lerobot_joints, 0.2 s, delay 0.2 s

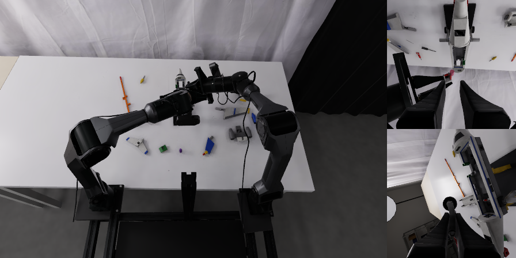R joints 8 108 -77 74 51 -2, 404 -19 215, 27 84 -48, -31 -39 -87, 9. L joints -60 100 -87 40 60 105, 333 0 246, 68 -2 -73, -3 100 -5, 21. Camera -191 -29 918, 49 -1 -87, 2 -100 2
{"right_j1.pos": 7.7, "right_j2.pos": 108.4, "right_j3.pos": -76.5, "right_j4.pos": 74.1, "right_j5.pos": 51.1, "right_j6.pos": -1.7, "right_grip.pos": 9, "left_j1.pos": -60.0, "left_j2.pos": 99.8, "left_j3.pos": -87.2, "left_j4.pos": 39.8, "left_j5.pos": 60.3, "left_j6.pos": 105.3, "left_grip.pos": 21}

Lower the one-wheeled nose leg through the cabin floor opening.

{"right_j1.pos": 7.7, "right_j2.pos": 108.4, "right_j3.pos": -76.5, "right_j4.pos": 74.1, "right_j5.pos": 51.1, "right_j6.pos": -1.7, "right_grip.pos": 0, "left_j1.pos": -59.5, "left_j2.pos": 100.5, "left_j3.pos": -86.7, "left_j4.pos": 40.2, "left_j5.pos": 59.1, "left_j6.pos": 105.3, "left_grip.pos": 22}
